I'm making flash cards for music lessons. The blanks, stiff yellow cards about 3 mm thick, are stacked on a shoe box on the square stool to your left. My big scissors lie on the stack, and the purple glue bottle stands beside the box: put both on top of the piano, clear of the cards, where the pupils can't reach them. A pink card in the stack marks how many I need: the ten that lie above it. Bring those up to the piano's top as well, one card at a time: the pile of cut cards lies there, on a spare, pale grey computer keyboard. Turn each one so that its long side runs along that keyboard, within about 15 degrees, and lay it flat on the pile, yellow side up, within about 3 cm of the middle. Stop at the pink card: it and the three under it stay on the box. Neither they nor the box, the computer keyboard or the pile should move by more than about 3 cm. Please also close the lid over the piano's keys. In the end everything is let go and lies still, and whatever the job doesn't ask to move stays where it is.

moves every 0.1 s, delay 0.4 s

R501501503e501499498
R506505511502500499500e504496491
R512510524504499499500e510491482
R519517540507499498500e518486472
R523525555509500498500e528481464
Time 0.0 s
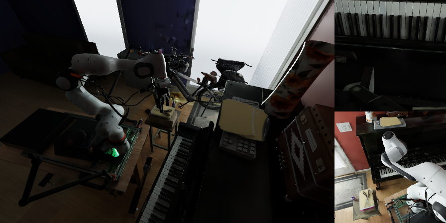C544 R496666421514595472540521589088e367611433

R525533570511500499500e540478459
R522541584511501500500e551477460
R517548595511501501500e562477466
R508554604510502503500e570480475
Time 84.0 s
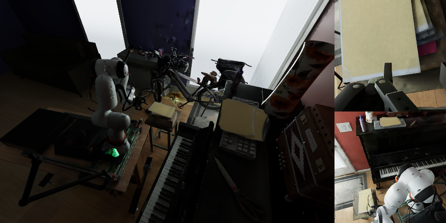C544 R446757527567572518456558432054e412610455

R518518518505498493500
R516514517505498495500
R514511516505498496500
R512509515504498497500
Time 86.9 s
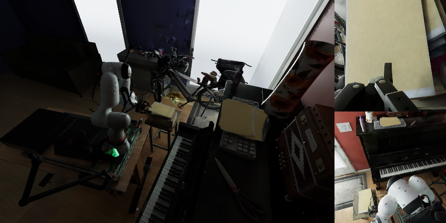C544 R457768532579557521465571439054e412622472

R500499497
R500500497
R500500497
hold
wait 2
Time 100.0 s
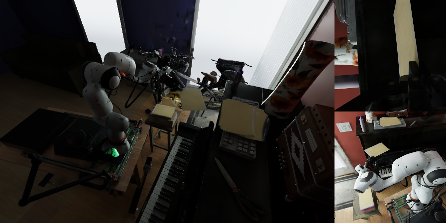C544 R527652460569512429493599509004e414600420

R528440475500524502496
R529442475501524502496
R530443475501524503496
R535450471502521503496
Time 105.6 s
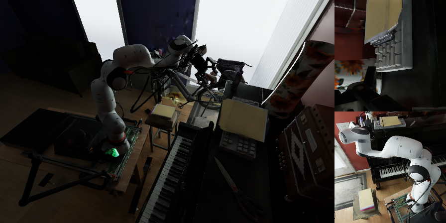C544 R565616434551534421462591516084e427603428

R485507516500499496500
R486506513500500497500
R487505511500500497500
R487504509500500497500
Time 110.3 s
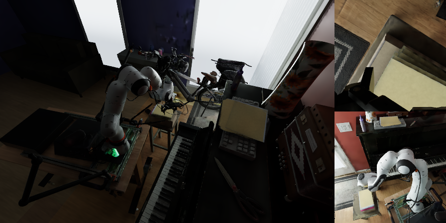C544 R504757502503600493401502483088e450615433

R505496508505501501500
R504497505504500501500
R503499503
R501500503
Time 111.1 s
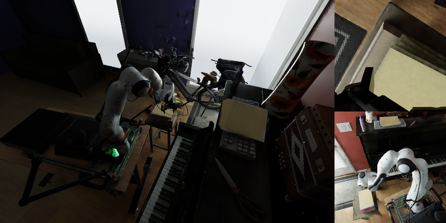C544 R504757505500600500401500484088e452615432

hold
hold
R503514502500499500500e511509504
R505543505500495500500e530527511
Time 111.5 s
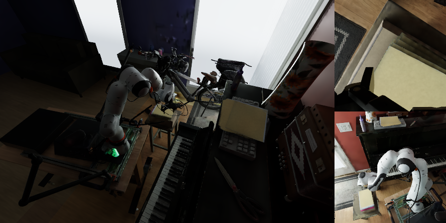C544 R503757505500600500401500483088e453616432

R506559505499493500500e538537516
R506552504499494500500e534533515
R505536505
R507516505
R508504504499500497500
R508499502498500496500
R506499500498500496500
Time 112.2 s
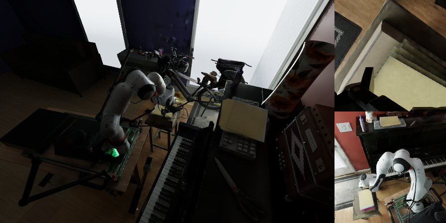C544 R503770505498600501403498477088e459622434

R504500499498501497500
R502500498
R501499498
R501499498
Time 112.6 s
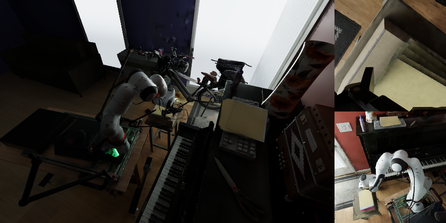C544 R504772507498600501403499477088e462625435

R500499498
hold
hold
hold
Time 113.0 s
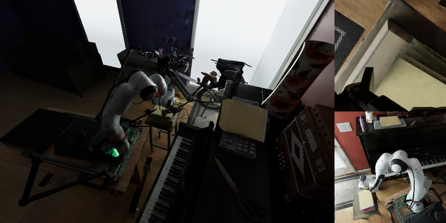C544 R505773507500600500403500477088e462625436

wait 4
Re499499500
R499500499500497500500e499499499
R499500499500493500500e499499499
R499500499500489500500e500499499
R499500499500484500500e500499499
R499500499500479501500e500499499
R499500499500475501500e500499499
R499500499500472501500e500499499
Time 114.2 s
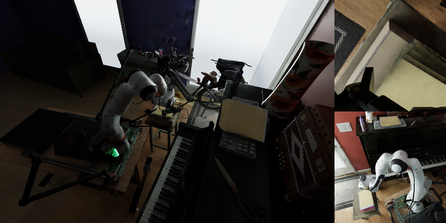C544 R505772507501600500403501475088e462625436

R499500499500470501500e500499499
R499500499500468501500e500499499
R499500499500465501500e500499499
R499500499500464501500e500499499
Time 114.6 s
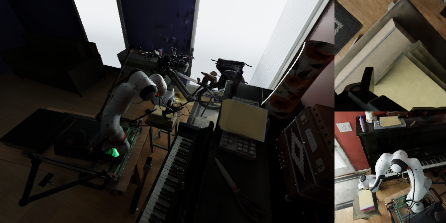C544 R505772507501600500410501457088e462625436

R499500499500462501500e500500499
R499500499500462501500e500500499
R499500499500461501500e500500499
R499500499500461501500e500500499
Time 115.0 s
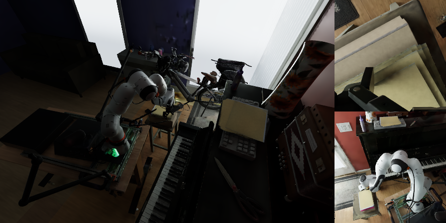C544 R505772507501600500427501431088e462625436

R499500499500461501500e500500499
R499500499500461501500e500500499
R499500499500462501500e500500499
R499500499500464501500e500500499
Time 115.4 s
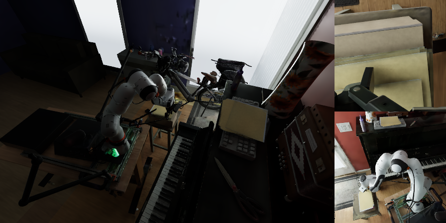C544 R505772507501600500457500410088e462625436

R498500499500466501500e500500499
R498500499500468501500e500500499
R498500499500470501500e500500499
R498500499500473501500e500500499
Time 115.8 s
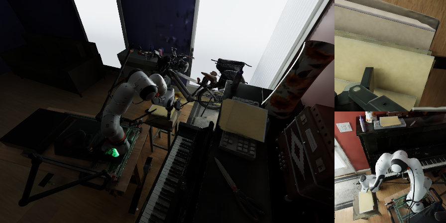C544 R505772507501600500494500400088e462625436

R498500499500477501500e500500499
R498500499500480501500e500500499
R498500499500484501500e500500499
R498500499500488501500e500500499
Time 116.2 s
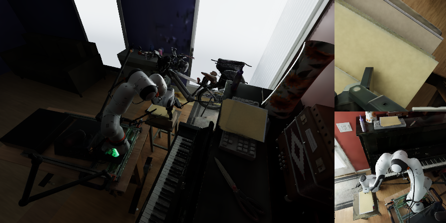C544 R505772507501600500524500403088e462625436

R498500499500492501500e501500499
R498500499500495501500
R498500499500496501500
R498500499500497501500
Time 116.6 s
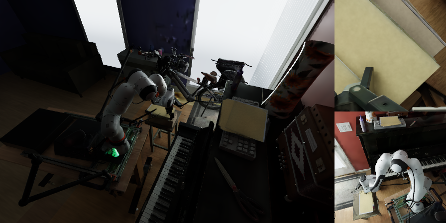C544 R505772507501600500541500409088e462625436

R498500499500497501500
hold
hold
hold
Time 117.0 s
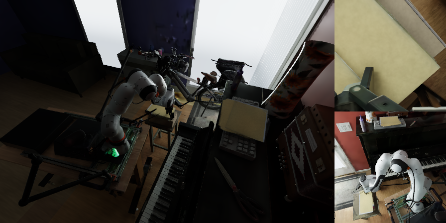C544 R505772507501600500544500410088e462625436

hold
hold
R499489500504508500500
R499479501507515498500
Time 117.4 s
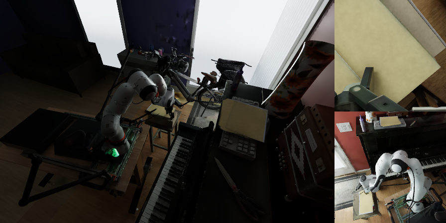C544 R505772507501600500546500411088e462625436

R490476506510521496491
R480476510512525495491
R467481515513526495487
R459485518513527495495
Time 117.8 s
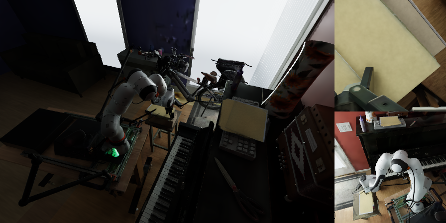C544 R505771507500600501544501410088e461624435

R457488519512527495489
R459488520512526494494
R463487519511524494490
R465487518511523495500
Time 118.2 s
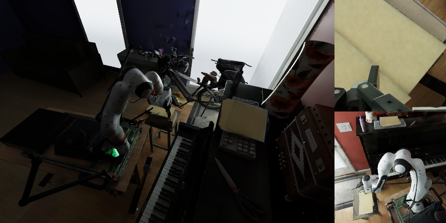C544 R500766510506599512524510403076e455619435

R470488517510521496492
R479490513508516497500
R482492512508514498500
R487493510507511498500
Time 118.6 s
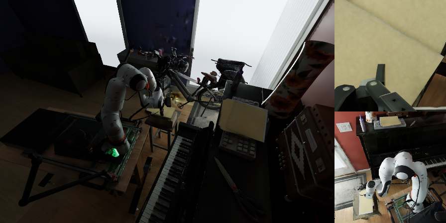C544 R487764515515597520501520402064e445615442

R485495509507511498500
R486495510506510498500
R480496514507512498500
R475498518509516497494
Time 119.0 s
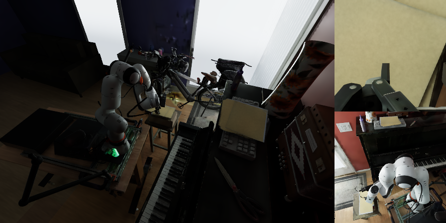C544 R480761519522595523487527405058e434613450

R471499521511520496494
R470500524512523494495e409524541
R471500526513525493500
R473499526513524492500
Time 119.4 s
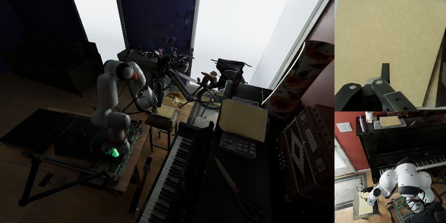C544 R475759520526593526477532408058e421612456

R477497526513524491500
R480495525514524491500
R481493526514524490500
R480493526514525490500
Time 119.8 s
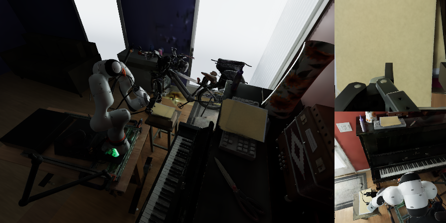C544 R463760525534590528458541419052e400616464

R479492527514525490500
R481496529514524492500
R490494526511517491500
R492498526511517491500
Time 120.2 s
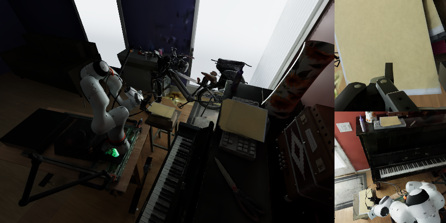C544 R453760529545585527442552437052e378623465

R496509521512520491500
R498519518513524490500e481531512
R505520518514521485500e474542513
R511521520515516481500e470552515
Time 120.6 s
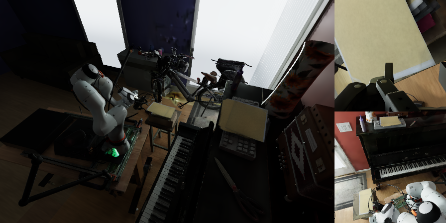C544 R446761532555580525433560456052e362630462

R520517523514509478500e468559516
R525513524512504478500e469560515
R526509526510501481500
R519504525507499486500
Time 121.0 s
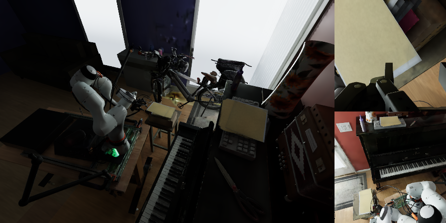C544 R443766532561577519429564470052e358634463

R514501524505498489500
R511498522505498491500e495520507
R510496521504498492500e498515507
R510496521504498493500
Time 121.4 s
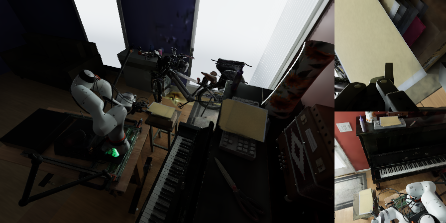C544 R449771533574564520439577481052e352645466

R510497521504498493500
R511498520504498493500
R508498519504498494500e504508508
R505498518503498495500e505504508
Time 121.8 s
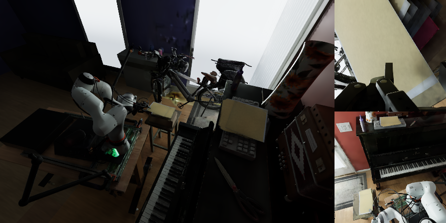C544 R452771534578559521444581482052e350652467

R502497518503498497500
R501497518503498498500
R500497517503498498500
R499497516503499498500
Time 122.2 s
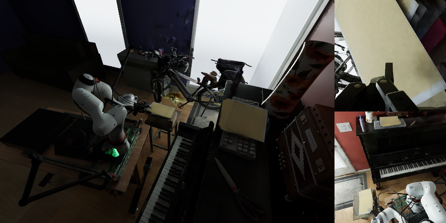C544 R455771535581555522448583483052e349654468

R500497514
R500499509
R500500504
hold
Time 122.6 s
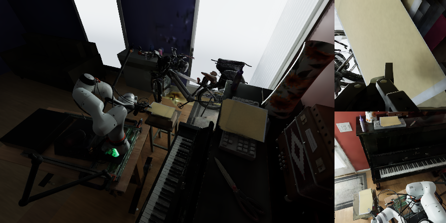C544 R455771536581554523449584484052e350654469

hold
hold
hold
hold
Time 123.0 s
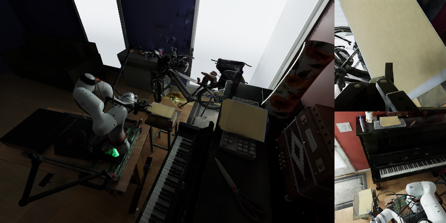C544 R455770540582552525450585485052e350654470

hold
R498494498501500495489
R496488498503500490489
R495482499504499485477
R494479500505499483486e498487491
R496475501506499484472e501485493
R500474502506500485481
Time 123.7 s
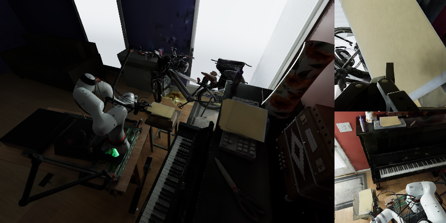C544 R456770539583550524452586485046e350654469

R505472502505500488473
R509472502504500489479e508486500
R512466502503500492489e515475501
R514462502502501495500
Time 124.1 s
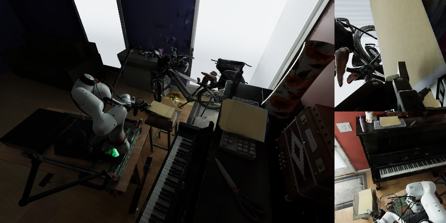C544 R456764539590533527469594490024e349654467

R518456501
R521450500e538442495
R516464495498502502496e534449496
R509480490497503504496
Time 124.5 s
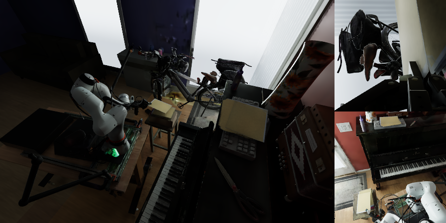C544 R459755542593519530482598494004e350651467

R504494487496503505496
R500499488496502503496
R499502489496501502496
R499502489496501501496
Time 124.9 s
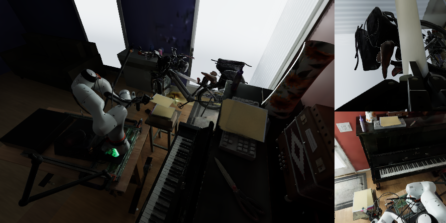C544 R464742545594514531486599497004e355643467

R498502491496501501496
R498501494
R498500497
hold
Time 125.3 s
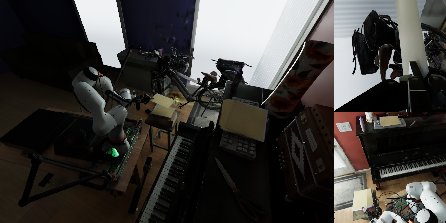C544 R465741544594517529483599497004e359638467

hold
hold
hold
hold
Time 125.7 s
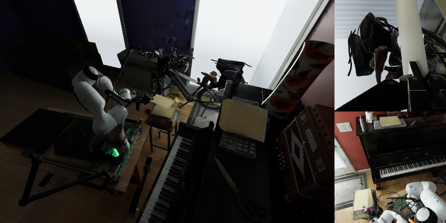C544 R464741542594519529482598494004e360636466

R502500499e500501501
R506501497500502500496e506498504
R513502492499505500496e516493507
R521502488497508502496e529487512
R530502483496512503496e544479514
R538498481496515505496e559472514
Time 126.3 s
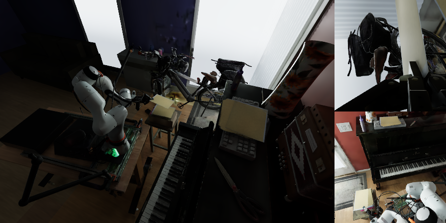C544 R464741542594519528482598494004e360636466

R544491480496518506496e570466511
R548482479497520506496e579462504
R553471477498521506496e584460494
R557460474499522506496e585459483
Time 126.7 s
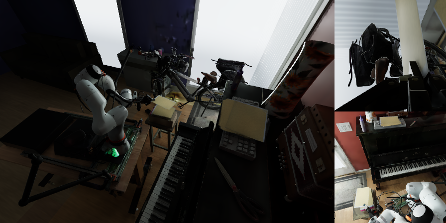C544 R470741537596518521484598492004e366633468

R561447468500523506496e582459470
R564435462501524505496e576460459
R566423453502525503496e567463449
R565414443502526502496e556466441
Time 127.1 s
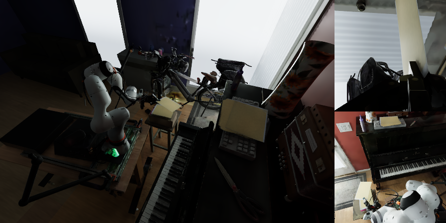C544 R485735530598520501481598492004e386624470

R562408434502526501496e542470437
R556404425503526500496e529474435
R547404419503525499496e515479437
R537407416502524498496e504483442
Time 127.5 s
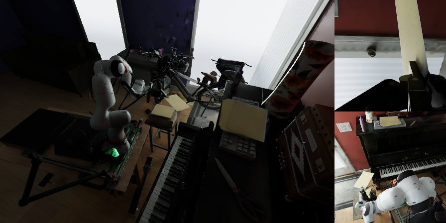C544 R506714517595520476479598497004e408612459

R526413417502522497496e495487449
R516423423501520497496e489491458
R507434432501518498496e486494467
R502448444500515499496e486496477
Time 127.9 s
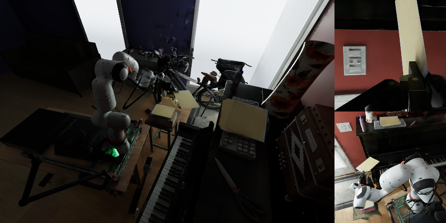C544 R524681493585517450483598505004e418604439

R500464459500512499496e489498487
R501482477500507500496e494499496
R503498493500503501496e500500504
R505508504
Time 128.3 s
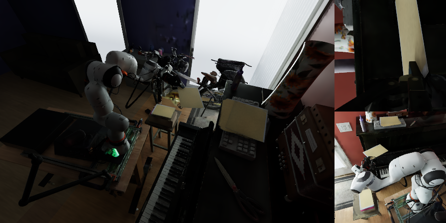C544 R529652466572513432490599509004e414600423

R505513509
R505514510
R506514510
R506514509
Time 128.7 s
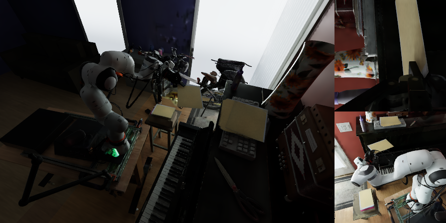C544 R528642455566512426493599510004e410600417

R507513509
R507510508
R507506507
R506503505
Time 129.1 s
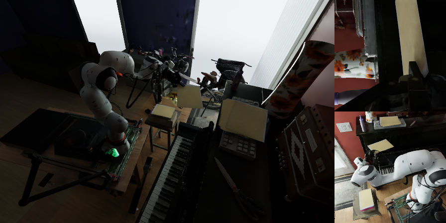C544 R528642456566512426493599510004e410600418

R504500503
R502499501
hold
hold
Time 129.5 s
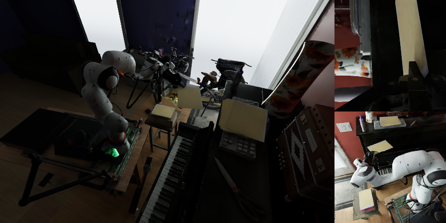C544 R529645457566512426491599508004e412600420

hold
hold
hold
hold
